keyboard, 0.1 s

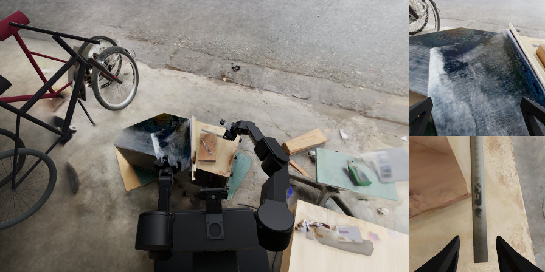R 132 1179 732, -46 86 23, 44 -1 90, 40. L -211 1146 547, -2 34 94, 100 0 2, 99. Camera 1225, 0 85 52, 100 1 0

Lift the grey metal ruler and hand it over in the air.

R> f5 z2 L> x1
